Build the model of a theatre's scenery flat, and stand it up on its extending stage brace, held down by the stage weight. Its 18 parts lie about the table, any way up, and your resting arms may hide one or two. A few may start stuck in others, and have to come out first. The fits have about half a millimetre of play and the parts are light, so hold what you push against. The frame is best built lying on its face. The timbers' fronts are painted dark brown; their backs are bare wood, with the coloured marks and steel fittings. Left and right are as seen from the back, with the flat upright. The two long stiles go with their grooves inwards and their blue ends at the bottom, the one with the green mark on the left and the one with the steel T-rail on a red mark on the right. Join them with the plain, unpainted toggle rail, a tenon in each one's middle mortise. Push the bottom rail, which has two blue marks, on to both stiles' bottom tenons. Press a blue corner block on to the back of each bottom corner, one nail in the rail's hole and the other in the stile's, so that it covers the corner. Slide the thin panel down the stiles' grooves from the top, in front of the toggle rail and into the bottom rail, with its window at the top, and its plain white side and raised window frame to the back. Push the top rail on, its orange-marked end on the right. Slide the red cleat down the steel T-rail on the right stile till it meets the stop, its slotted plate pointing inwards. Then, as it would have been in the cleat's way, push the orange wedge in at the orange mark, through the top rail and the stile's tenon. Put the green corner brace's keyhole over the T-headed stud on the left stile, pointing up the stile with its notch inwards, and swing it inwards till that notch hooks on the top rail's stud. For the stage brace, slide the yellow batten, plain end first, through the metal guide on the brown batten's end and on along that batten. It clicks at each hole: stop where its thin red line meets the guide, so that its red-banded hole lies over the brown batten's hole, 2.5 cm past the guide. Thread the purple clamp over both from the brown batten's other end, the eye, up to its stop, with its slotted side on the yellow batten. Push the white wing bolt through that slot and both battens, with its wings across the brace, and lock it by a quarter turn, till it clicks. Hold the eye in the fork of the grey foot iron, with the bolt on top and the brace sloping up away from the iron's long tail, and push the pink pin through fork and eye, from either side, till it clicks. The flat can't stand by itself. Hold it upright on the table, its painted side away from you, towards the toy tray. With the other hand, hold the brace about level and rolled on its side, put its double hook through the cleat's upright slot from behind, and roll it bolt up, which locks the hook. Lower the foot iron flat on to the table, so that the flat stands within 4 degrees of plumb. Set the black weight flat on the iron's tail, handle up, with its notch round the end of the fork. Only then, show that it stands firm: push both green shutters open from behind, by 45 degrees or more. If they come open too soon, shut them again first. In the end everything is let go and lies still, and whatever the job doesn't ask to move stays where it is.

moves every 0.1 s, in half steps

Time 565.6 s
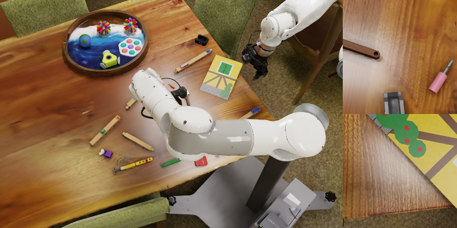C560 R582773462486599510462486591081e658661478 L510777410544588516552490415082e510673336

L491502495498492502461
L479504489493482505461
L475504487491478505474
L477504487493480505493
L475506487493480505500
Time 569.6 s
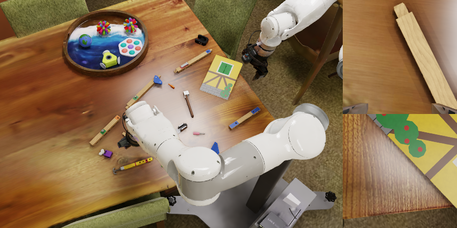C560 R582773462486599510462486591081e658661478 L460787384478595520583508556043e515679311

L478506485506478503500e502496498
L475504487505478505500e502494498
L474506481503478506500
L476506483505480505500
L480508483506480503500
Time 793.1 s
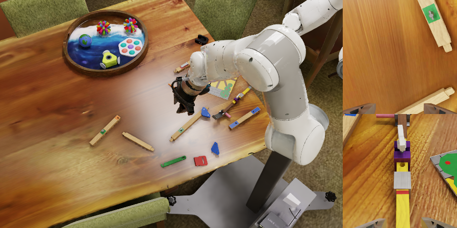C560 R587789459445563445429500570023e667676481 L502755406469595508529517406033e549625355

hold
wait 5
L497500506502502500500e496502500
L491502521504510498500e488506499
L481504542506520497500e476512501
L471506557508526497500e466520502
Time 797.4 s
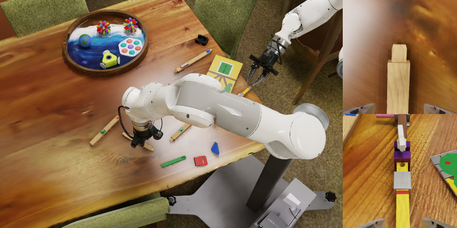C560 R587789459445563445429500570023e667676481 L471793388500600500450500414033e515660352

L506516499
L506512501
L504508500
L502506502
L502506500
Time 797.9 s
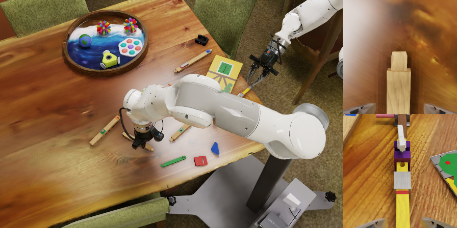C560 R587789459445563445429500570023e667676481 L471795387500600500449500414033e514662352

L502506502
L502506502
L502506500
L500506502
L500508502
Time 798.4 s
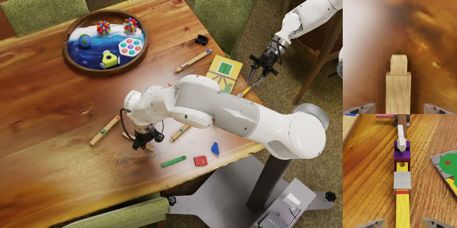C560 R587789459445563445429500570023e667676481 L472797387500600500449500414033e514662353

L500508502
L500506502
L500506502
L500506502
L500506502
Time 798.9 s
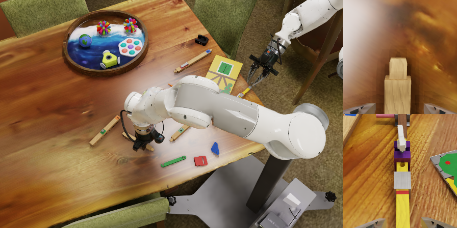C560 R587789459445563445429500570023e667676481 L472798387500600500449500414033e513664353

L500506502
L500506504
L500506504
L500506504
L500506502
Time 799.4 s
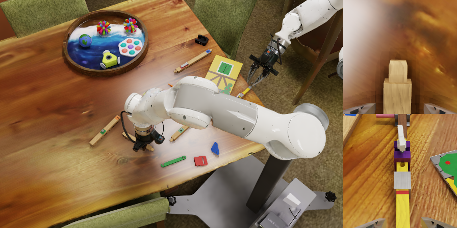C560 R587789459445563445429500570023e667676481 L472800387500600500449500414033e513665353

L500506502
L500506504
L500506504
L500506504
L500504504
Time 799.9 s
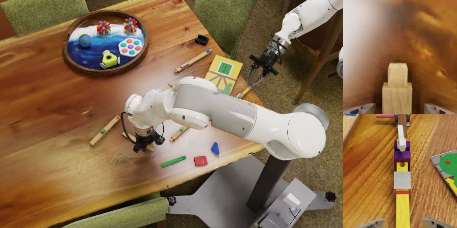C560 R587789459445563445429500570023e667676481 L472802387500600500449500414033e513666354

hold
hold
hold
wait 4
L500500500500502500467
L500500500500502500467
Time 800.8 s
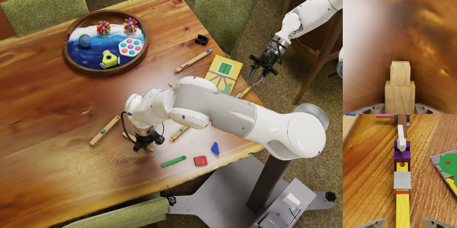C560 R587789459445563445429500570023e667676481 L472802387500600500449500414019e513666354

L500500498500500500481
L500500498500500500483
L500500500500500500483
L500500498500500500483
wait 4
R474476485502500496514 L502474504500506500490
R447450469505500495514 L503448508500512500490
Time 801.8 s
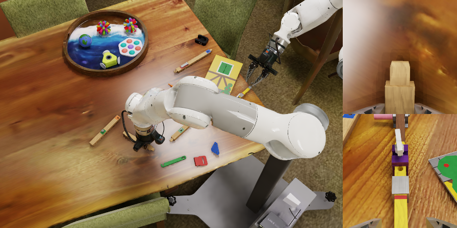C560 R586789459446564445429500570030e666674481 L472800387500600499447500415018e513665353

R448452467504500498507 L502456518500526502490
R469476476 L508482519500536500490
R480488483502500496500 L515496524500538498490
R476486485 L511496527500538500490
R474486485502498498500 L511498526500538500490
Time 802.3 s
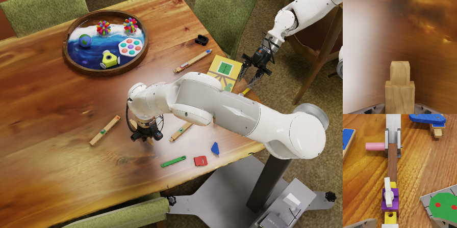C560 R576781453448568447429500570037e663668480 L474794393499600500422499437018e515661354

R476488485502500498500 L511500524500538500490
R476488485504500498500 L511502526500538500490
R476490483 L511502526500538500490
R476490483502500496500 L509500525500538500490
R476492485 L509500525500538500490
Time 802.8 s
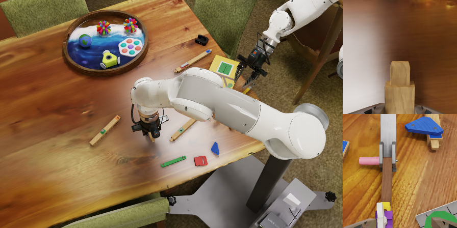C560 R570779449450570449429500571037e659665480 L477794398499600500405499468018e515661358

R474490483502498498500 L509500525500538500490
R476492485504500497500 L509500523500538500490
R476494483 L509500523500538500490
R476492483502498498500 L509502523500538500490
R476496483502498496500 L508502521500538500490
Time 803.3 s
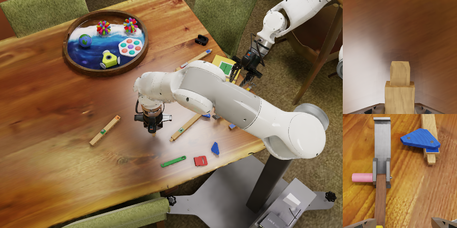C560 R564777446452573451429500570037e653663479 L480794405500600501400500504018e517661363

R474496483 L508500519500538500490
R476496483502500498500 L508500519498538502490
R476498485504500497500 L508502519498538502490
R476498483 L508502521500538500490
R476498481502500498500 L506502519500536500490
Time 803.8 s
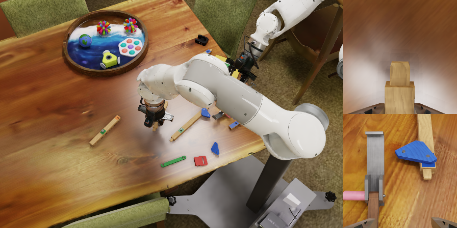C560 R558777442454575453429500570037e647661478 L482794410500600501408499539018e519661368

R476500483502500496500 L506502521498538500490
R476500483504500497500 L508502521498538502490
R473500487 L508500521500538502490
R476500483502500498500 L508500521500538500490
R476502485502500496500 L506502521498538500490
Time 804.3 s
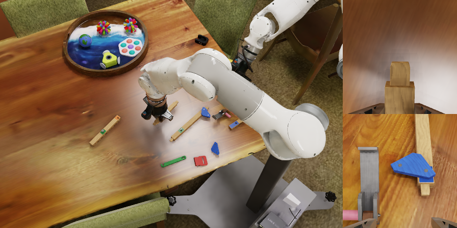C560 R552777438456578455429500570037e640660477 L485794416500600501427500569018e521662374

R473502487504500497500 L508502521498538502490
R473504487 L508500521500538502490
R475504487502500498500 L508500521500538500490
R475506489502500496500 L505502523500536500490
R473506487504500497500 L507502523500536502490
